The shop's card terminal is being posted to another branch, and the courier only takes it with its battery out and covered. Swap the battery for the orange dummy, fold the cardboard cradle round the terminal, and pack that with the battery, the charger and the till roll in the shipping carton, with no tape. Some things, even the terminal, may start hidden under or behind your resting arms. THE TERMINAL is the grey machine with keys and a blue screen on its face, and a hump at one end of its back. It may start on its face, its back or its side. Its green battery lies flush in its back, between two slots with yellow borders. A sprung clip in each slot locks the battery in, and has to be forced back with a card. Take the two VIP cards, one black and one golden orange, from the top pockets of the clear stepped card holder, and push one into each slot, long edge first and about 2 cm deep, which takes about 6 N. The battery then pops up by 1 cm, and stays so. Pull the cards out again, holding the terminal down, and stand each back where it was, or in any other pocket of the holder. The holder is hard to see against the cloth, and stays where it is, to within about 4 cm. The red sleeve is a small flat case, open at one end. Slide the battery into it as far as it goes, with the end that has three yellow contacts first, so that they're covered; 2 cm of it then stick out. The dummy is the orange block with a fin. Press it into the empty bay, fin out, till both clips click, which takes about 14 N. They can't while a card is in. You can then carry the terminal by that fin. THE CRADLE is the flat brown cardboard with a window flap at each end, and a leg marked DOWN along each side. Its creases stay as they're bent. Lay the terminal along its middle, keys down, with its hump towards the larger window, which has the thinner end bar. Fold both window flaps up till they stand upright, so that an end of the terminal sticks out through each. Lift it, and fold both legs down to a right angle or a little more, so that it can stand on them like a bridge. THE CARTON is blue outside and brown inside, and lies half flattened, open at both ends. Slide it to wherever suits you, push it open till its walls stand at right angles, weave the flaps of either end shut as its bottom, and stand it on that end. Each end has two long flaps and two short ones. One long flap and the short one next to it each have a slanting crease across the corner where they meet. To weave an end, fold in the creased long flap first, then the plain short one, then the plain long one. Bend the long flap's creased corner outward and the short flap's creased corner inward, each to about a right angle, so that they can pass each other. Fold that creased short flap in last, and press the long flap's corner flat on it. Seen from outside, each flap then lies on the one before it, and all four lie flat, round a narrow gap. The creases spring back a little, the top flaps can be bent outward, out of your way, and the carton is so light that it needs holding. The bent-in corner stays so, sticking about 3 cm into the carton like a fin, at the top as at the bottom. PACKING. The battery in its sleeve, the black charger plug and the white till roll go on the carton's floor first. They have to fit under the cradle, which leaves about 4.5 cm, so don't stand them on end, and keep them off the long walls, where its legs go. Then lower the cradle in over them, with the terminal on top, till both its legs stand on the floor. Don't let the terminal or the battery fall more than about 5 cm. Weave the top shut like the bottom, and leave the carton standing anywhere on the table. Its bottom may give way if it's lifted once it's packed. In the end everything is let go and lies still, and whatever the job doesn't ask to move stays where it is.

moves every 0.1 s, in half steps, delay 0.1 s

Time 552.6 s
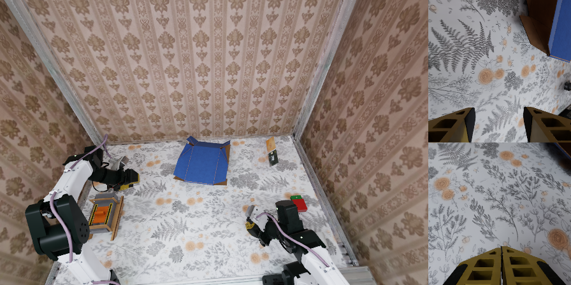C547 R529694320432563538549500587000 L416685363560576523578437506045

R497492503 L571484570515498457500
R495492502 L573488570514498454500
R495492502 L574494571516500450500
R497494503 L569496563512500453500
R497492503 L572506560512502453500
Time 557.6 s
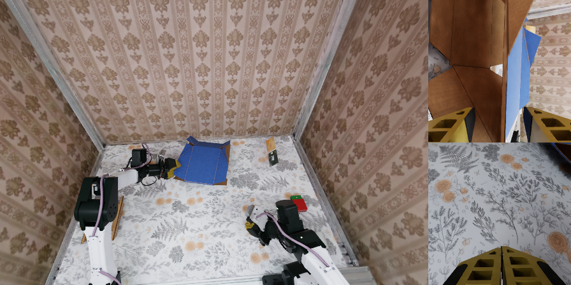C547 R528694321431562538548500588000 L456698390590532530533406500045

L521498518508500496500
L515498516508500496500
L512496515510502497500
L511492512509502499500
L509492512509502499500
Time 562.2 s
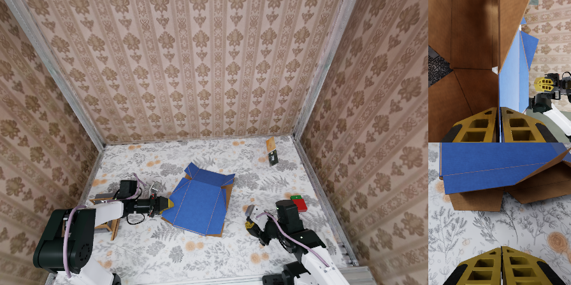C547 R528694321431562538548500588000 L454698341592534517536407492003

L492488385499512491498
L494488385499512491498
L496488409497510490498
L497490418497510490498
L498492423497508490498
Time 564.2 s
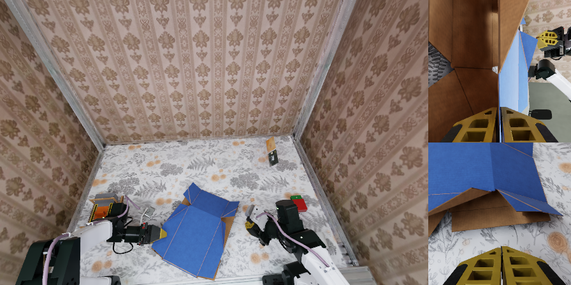C547 R528694321431562538548500588000 L451699313594534507535407486003

L502494475494500492498
L502494475494500492498
L502494475494500492498
L502494475494500492498
L502494475494500492498
L502494475494498492498
L502494477494498492498
L502492482496500492498
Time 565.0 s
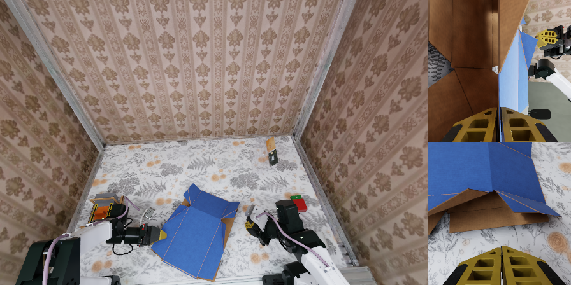C547 R528694321431562538548500588000 L451699312594534507534407487003

L502490488498500493498
L503490491498500495498
L503490491496500494498
L503490492496498494498
L503490492496500494498
L503492492496498494498
L503490492498498495498
L503490492498498495498
L503492492498498495498
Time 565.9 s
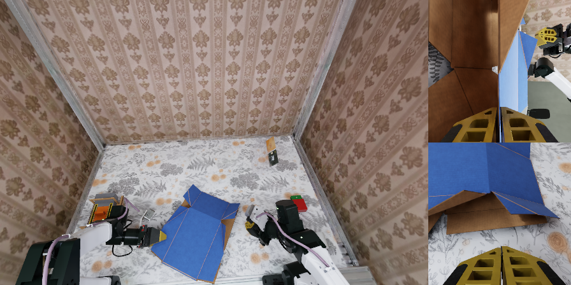C547 R528694321431562538548500588000 L451699311594533507534407487003

L503492492496498494498
L503492492496500494498
L503492492496500494498
R508498524492496497500 L503492492496498494498
R515494548485494495500 L503492492496498494498
R509496571476490491500 L503492492496498494498
R499510570468484489500 L503492492496498494498
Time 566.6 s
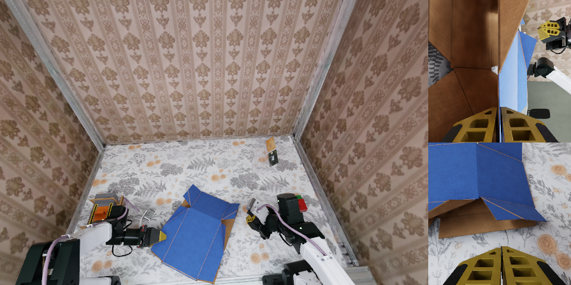C547 R530691327433564537549502587000 L451699311594533507534407487003

R492512552470482489500 L503492492496498494498
R487514548468482489500 L503492492496498494498
R479518546462482487500 L502492494498500495498
R481524529464484489500 L501494496
R476532521459484485500 L501496498
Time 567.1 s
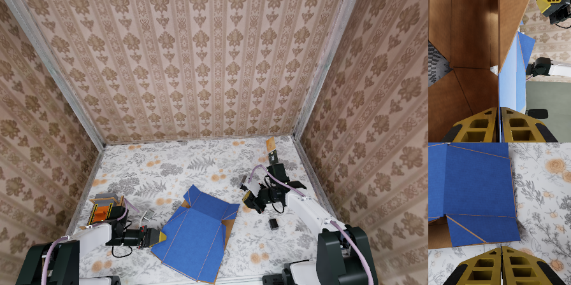C547 R527691346435573520543514589000 L452698310595532507533406488003

R469536515454482481500
R473536510457484483500
R471546504454486479500
R469550497449486477500
R472544496455486478500
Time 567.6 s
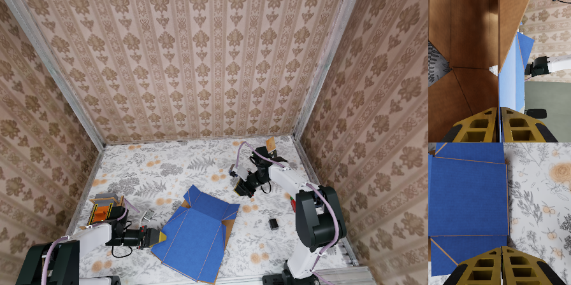C547 R519693358438578502537527589000 L452698310595531507532406488003

R465550490451486476500
R467552480447488475500
R464550483449488476500
R468554470451490476500
R479548458453492477500
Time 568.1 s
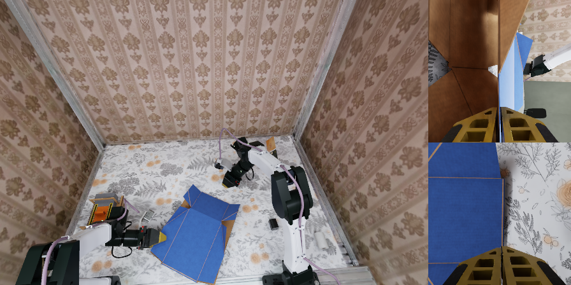C547 R507699367444581484531539587000 L452698310595531507531406488003

R486540455457494478500
R490538456461496480500
R496536456464496481500
R501536456467496480500
R503536456468496482500
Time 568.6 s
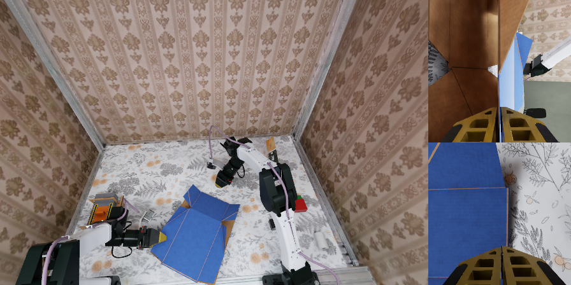C547 R501702368448581474530547583000 L452698310595531507531406488003

R502534454470496483500
R502536454472498484500
R502536454472498484500
R505532457474498484500
R510530461476498485500
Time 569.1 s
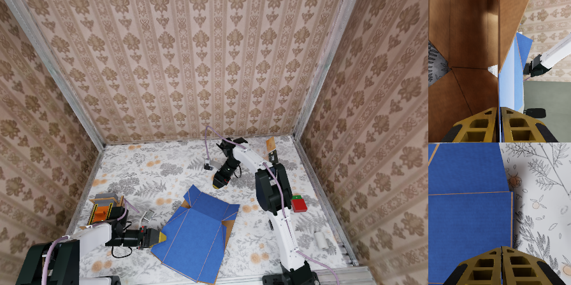C547 R498703367449581470530549582000 L452698310595531507531406488003

R514528460476498485500
R516528461478498486500
R516528461478498486500
R516530461478498486500
R516530461478498486500
R516530461478498486500
R514530460478498486500
R516530461478498486500
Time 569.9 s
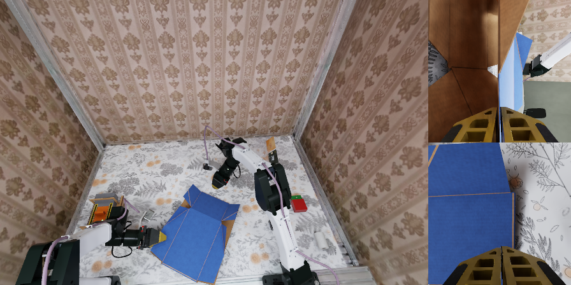C547 R497703366450581469531550581000 L452698310595531507531406488003

R515528463479498486500
R514522467481498487500
R514522467483498488500
R513522469483498488500
R513522469483496488500
R513522469483496488500
R513520469482498490500
R513520471484498490500
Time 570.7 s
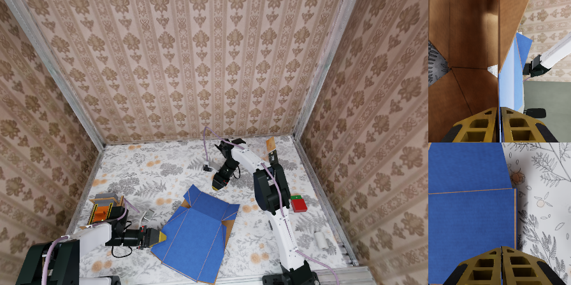C547 R498705365451581467532551580000 L452698310595531507531406488003

R513518471484498490500
R513518471484498490500
R513518471484498490500
R513518471484498490500
R513518471484498490500
R512518472486498491500
R510516478488498492500
R508512484492498493500
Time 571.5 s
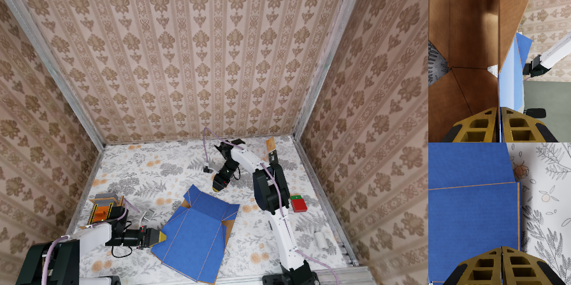C547 R498705364452581465532553578000 L452698310595531507531406488003

R507508487493498495500
R505506491
R505504493
R504504495
R501502496
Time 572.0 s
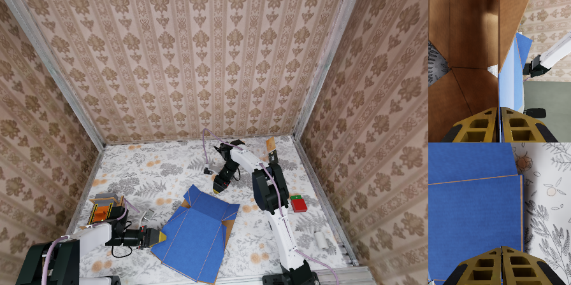C547 R499707362454580462533555576000 L452698310595531507531406488003

R501502496
R503502497
R503502497
R501502496
R501502496
R503502497
R503502497
R501502496
R501502496
R502512501503498497500
R502522505508498494500
R500536511513498492500
R498544518517498493500
R496530522518500496500
R496528524518500498500
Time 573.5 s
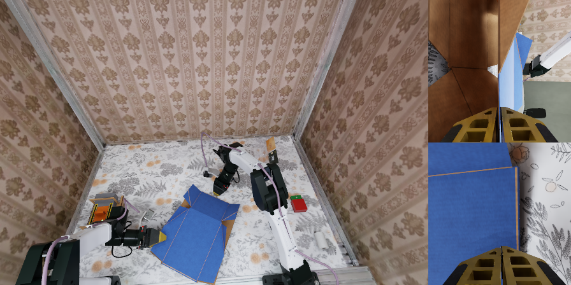C547 R499711362458583463534552578000 L452698310595531507531406488003

R496526522517500500500
R497522520515500499500
R497518516513500500500
R495516515510500501500
R495518513510500501500
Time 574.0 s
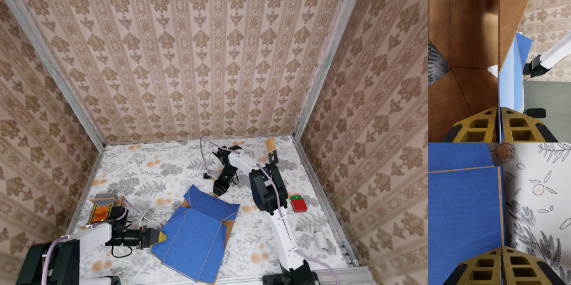C547 R499716363460585467535548581000 L452698310595531507531406488003

R496520511508500501500
R497524509506500500500
R497520509506500500500
R497518509
R497516508
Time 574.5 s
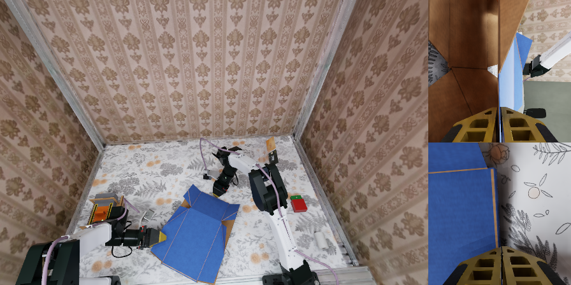C547 R499717364460586469535546582000 L452698310595531507531406488003

R498514506
R500512506
R500512506
R498512506
R498512506
R500512506
R500512506
R500512506
R498512506
R498512506
R500510506
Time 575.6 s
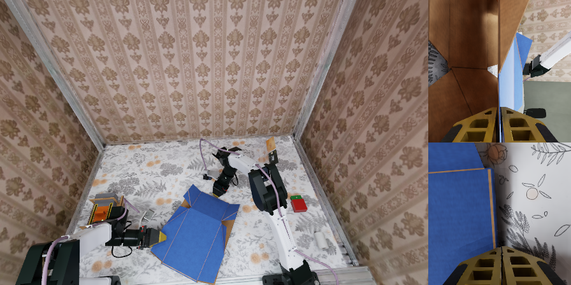C547 R499718364460586469535546582000 L452698310595531507531406488003

R499508504
R499508504
R499508504
R499508504
R499508504
R499508504
R499508502
R499506502
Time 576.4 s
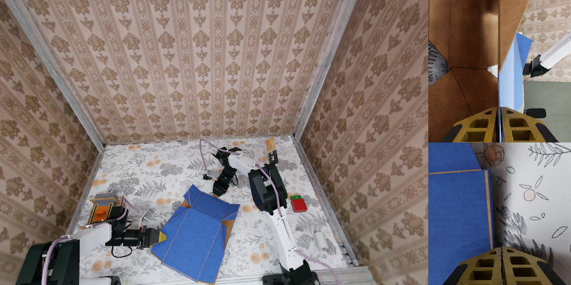C547 R499719365460586470535545582000 L452698310595531507531406488003

hold
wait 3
L500500511
L502498520
L503496529
L503494533
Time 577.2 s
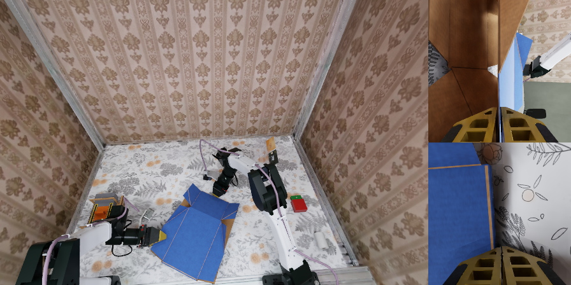C547 R499720365460587470535544583000 L451698311595531507532406489003

R499498497 L505486534
R498496493 L509478533
R498496493 L511474534507500498498
R499496491 L511470534509500499498
R499496491 L513468534511502498498
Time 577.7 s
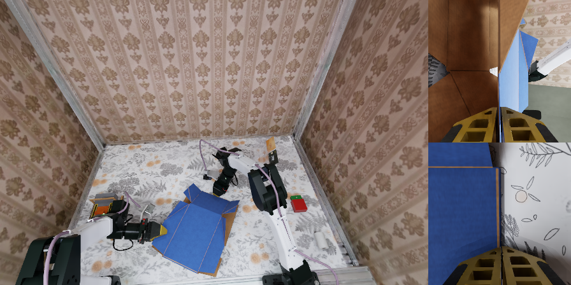C547 R499720366461588472535543583000 L452696315595531506532405494003

R497496490 L516468540513502500498
R497496490 L515470541513502500498
R497496490 L516474540511500500498
R497496490 L516476538511500500498
R497496490 L516478538510500501498
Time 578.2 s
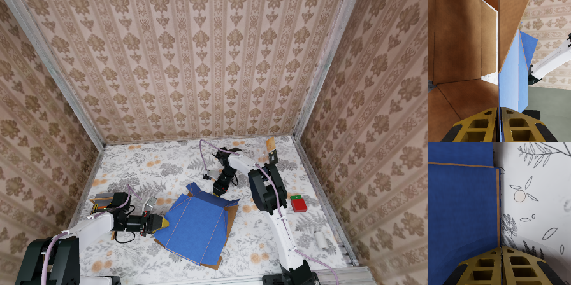C547 R499720366461588472535542583000 L454690321595530506531405493003

R497496490 L516478540508500501498
R497496490 L516480540508500503498
R497496490 L517484542510500501498
R497496490 L516486544510502501498
R497496490 L517488547510502501498
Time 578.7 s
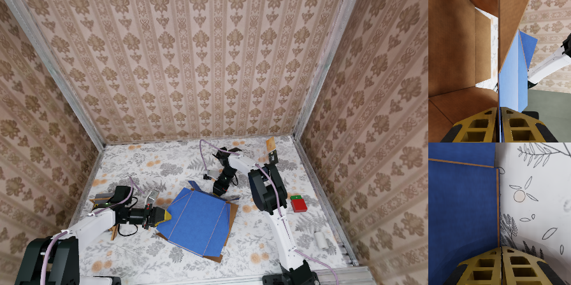C547 R499720366461588472535542583000 L456686326595530506531405494003

R497496490 L517490547510502501498
R497496490 L513496534510500501498
R497496490 L514500533510500501498
R496496488 L512500532510500501498
R496496488 L513500536509500503498
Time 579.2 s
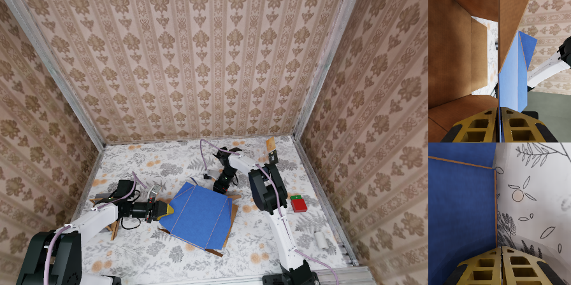C547 R500720366460587472536542583000 L458684330595530506530405493003

R496498488 L510502531509500503498
R497498490 L510504531509500503498
R497498490 L510506531509500503498
R497498490 L511506534509500503498
R497498490 L509508529509500503498
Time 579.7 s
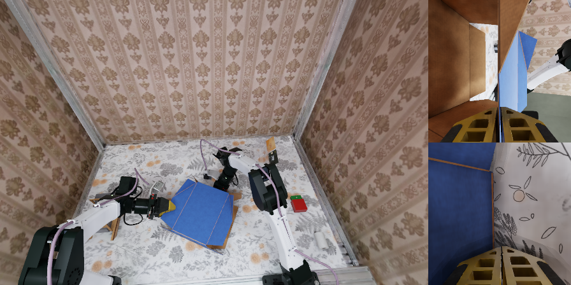C547 R499720366460587472536543583000 L460684334595529506530405492003

R497498490 L507508522509498503498
R497498490 L505508517507498505498
R497498490 L505508517507498505498
R497498490 L503510516509498505498
R496498492 L503510516509498505498
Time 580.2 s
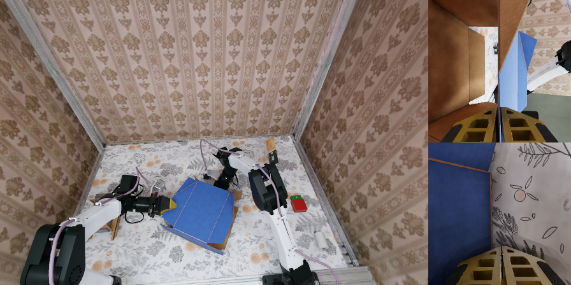C547 R499720366460587472536543583000 L460683335596529506529405492003

R496498492 L503510516509498505498
R498498493 L504510514509498505498
R498498493 L504510514509498505498
R498498493 L504510514509498505498
R498498493 L502510513509498505498
R498498493 L502510513509498505498
R498498495 L502510513509498505498
R498500493 L502510513509498505498
R498500495 L502510513509500505498
R498500495 L502510513509500505498
R498500495 L502510513507498505498
R498500495 L502510513507498505498
R498500495 L502510513507498505498
L502510513507500505498
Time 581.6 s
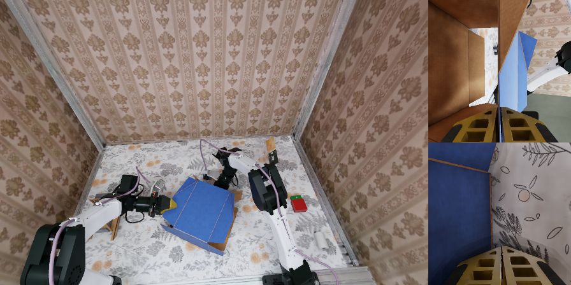C547 R499720365460587471535544583000 L461683335596529506529405492003

L500510513507500505498
L500510511507500505498
L501508509505498504498
L499508508505498504498
L499508508505498504498
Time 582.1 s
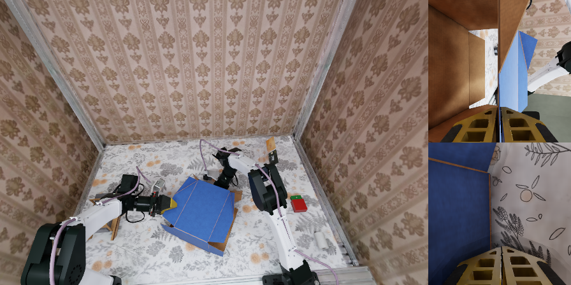C547 R499720365460587470535545582000 L461683336595529506530405491003

L499508508505498504498
R503498503 L499508508
R503498503 L500508506
R503498503 L500508506
R503498503 L499508508
R503498503 L498508506
R503498503 L498508506
R501498503 L498508506
R501498503 L498508506
R501498503 L498508506
R501498503 L498508506
L498508506
R501498503 L499508504
L499506502
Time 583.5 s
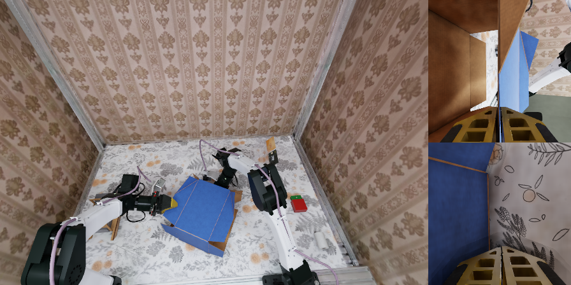C547 R499720364460587470535545582000 L461684336595530507531406489003

L500506500
L498506499
L498506499
L498506499
L498506499
L498506499
L499504497
L499504497
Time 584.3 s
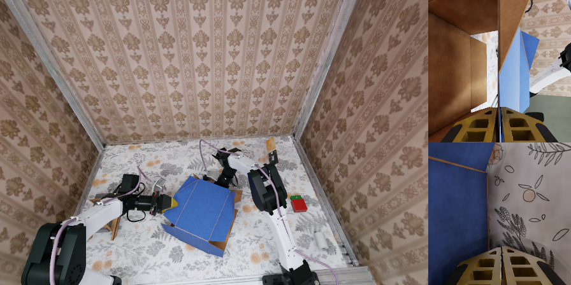C547 R499720364460587470535545582000 L461684337595531507531406488003

L499504497
R505492510 L499504497
R507488515 L499504497
R512472519 L499504497
R517462525 L499504497
R518452526 L499504497
R524448528 L499504497
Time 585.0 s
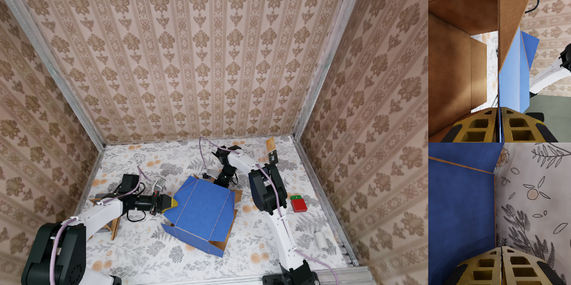C547 R499715364461586468535546582000 L461684337595531507531406488003

R530440528 L499504497
R531434526506500502500 L499504497
R528440523508500503500 L499504497
R524448521508498503500 L499504497
R517462519508498503500 L499504497
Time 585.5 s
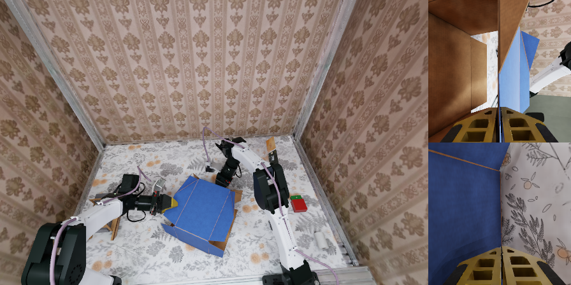C547 R503706366461586467536547580000 L461684337595531507531406488003

R512468521511498504500 L499504497
R510480520511498504500 L499504497
R509484522511498504500 L499504497
R509484522511500504500 L499502497
R508484524511500504500 L499502497
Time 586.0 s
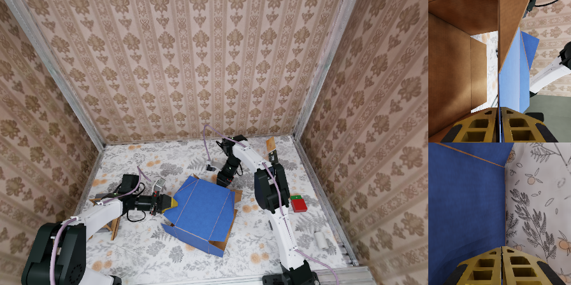C547 R504704366461586466536548580000 L461684337595530507531406488003

R508484524511500504500 L501502498
R508484526511500504500
R508484526513500505500
R507484528513500505500 L499502497
R507484528513500505500
R507484528513500505500 L499502497
R505484527513500505500 L499502497
R505484527513500505500
R505484527513500505500
R507484528513500505500
R505484527513500505500
R506486525513500505500
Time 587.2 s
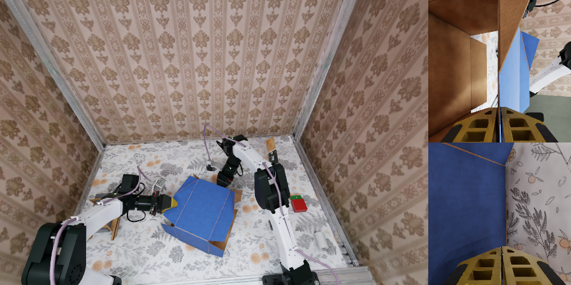C547 R504703366461585466536548580000 L461684337595530507531406488003

R503488522511500504500
R503488522511498504500
R503488522511498504500
R503488522511500504500
R503488520511500504500
R503490520509500503500
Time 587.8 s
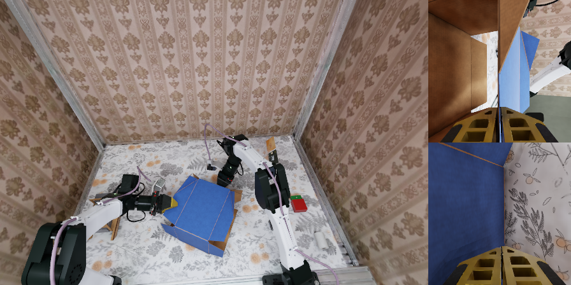C547 R504703366461586466536548580000 L461684337595530507531406488003

R503490520509500503500
R503490520509500503500
R503490520509500503500
R503490520509500503500
R502490518509500503500
R502494511508500503500
R499496508506498500500
R497496508506498500500
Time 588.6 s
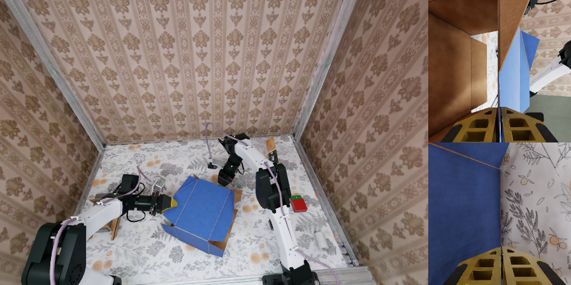C547 R505702368460586468535547581000 L461684337595530507531406488003

R497496508506498500500
R497496508
R498498506
R498498506
R498498506
R498498506
R498498506
R498498506
R498498506
R498498506
R498498506
R498498506
R499498504
R501500504
R501500504
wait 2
R517484506506502502500
R532468511509502505500
R556438509519506513500
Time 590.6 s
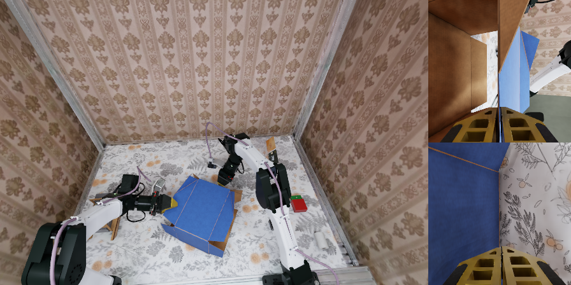C547 R505701369459586470534545582000 L461684337595530507531406488003

R579414505527508520500
R582406497533510527500
R567406496537508532500
R546422491539506535500
R534438487538506537500
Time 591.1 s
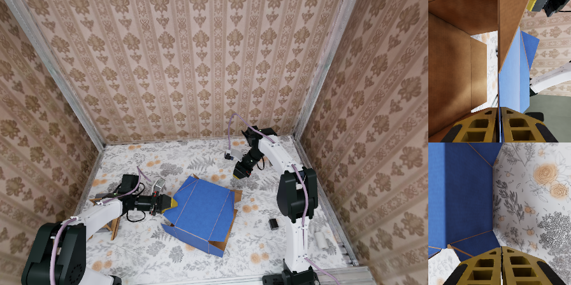C547 R521684369448585490537532587000 L461684337595530507531406488003

R525450483538506537500
R520450486540506537500
R510450484542506538500
R505454480543506539500
R496462475543506539500
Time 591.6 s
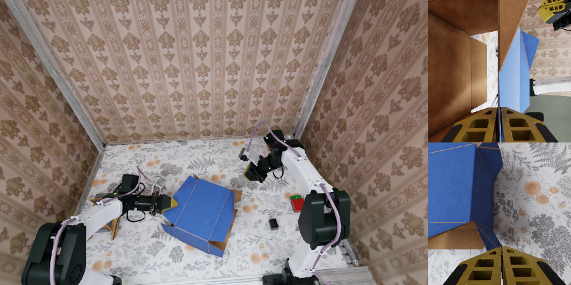C547 R529673363434574512538519591000 L461684337595530507531406488003

R490468475542506538500
R487474489531504532500
R482480496526504528500
R481490500521504524500
R482498491515504522500
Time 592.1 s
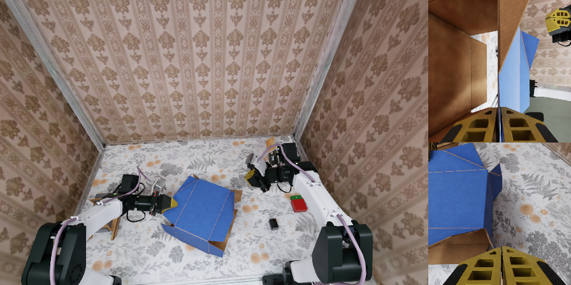C547 R529669356425559529539504592000 L461684337595530507531406488003

R482494491514504520500
R484490497511502517500
R482496496508500513500
R480502495506500513500
R476508489504498512500
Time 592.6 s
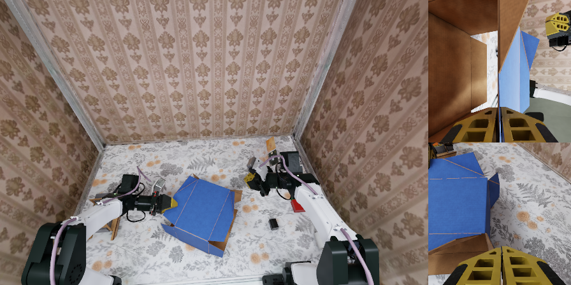C547 R528669355423552536542499591000 L461684337595530507531406488003

R478506490504498512500
R482500496503498510500
R487500500501498509500
R488500498501498509500
R488502498499498508500
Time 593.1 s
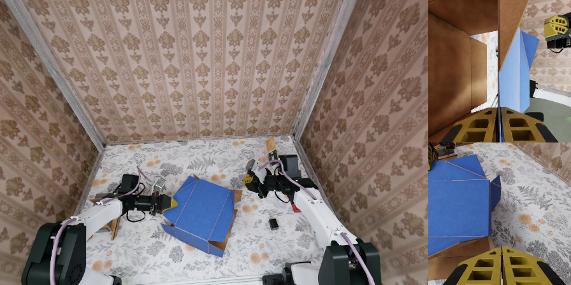C547 R526670354422550538543499590000 L461684337595530507531406488003

R489502496499498508500
R489504496499498508500
R489504494500496506500
R489504494500496506500
R489504494500496506500
